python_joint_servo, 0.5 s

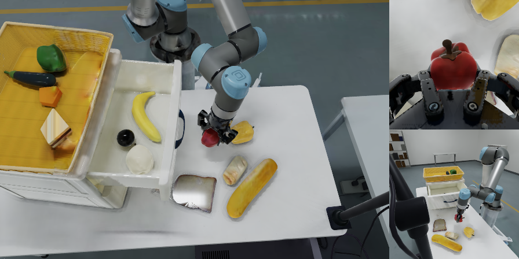R joints 150 -107 -111 -54 80 250, 417 365 92, 14 -12 -98, 18 98 -10, 60. Camera 832 501 967, -42 -21 -88, -43 90 0
arm.servo_j([2.619, -1.872, -1.934, -0.943, 1.403, 4.362])
arm.gripper.move(0.060)

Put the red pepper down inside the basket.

arm.servo_j([2.615, -1.788, -1.849, -1.113, 1.404, 4.359])
arm.gripper.move(0.020)
